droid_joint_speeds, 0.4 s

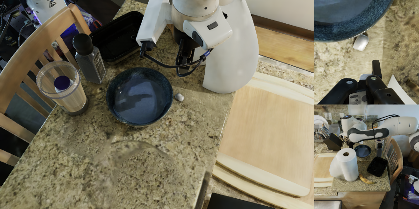R joints -8 34 12 -69 -4 103 -26, 726 15 118, 0 4 -100, -47 88 4, 46. Camera 916 -320 641, -29 33 -90, 75 66 0

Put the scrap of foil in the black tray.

[0.03, 0.15, 0.00, 0.25, -0.02, -0.09, 0.00, 0.48]
